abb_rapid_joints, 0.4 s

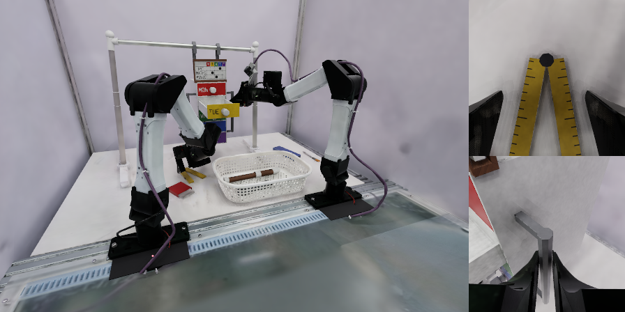R joints 18 91 62 29 -26 0, 447 -79 286, 72 70 1, 70 -72 0, 12. L joints -42 102 48 0 -53 -46, 353 153 39, 79 36 -49, 40 -92 -2, 89. Camera -499 243 456, 86 -30 -40, -33 -94 0
T_ROB_R: MoveAbsJ [18.4,90.9,62.4,29.3,-26.1,0.5], vmax, fine, tool0;
T_ROB_R: g_MoveTo 11.9;
T_ROB_L: MoveAbsJ [-41.8,102.3,48.4,0.4,-53.0,-45.7], vmax, fine, tool0;
T_ROB_L: g_MoveTo 88.6;

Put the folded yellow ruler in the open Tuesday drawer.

T_ROB_R: MoveAbsJ [18.4,90.9,62.4,29.3,-26.0,0.4], vmax, fine, tool0;
T_ROB_R: g_MoveTo 0.0;
T_ROB_L: MoveAbsJ [-39.4,103.7,49.4,-1.6,-45.4,-46.0], vmax, fine, tool0;
T_ROB_L: g_MoveTo 89.2;
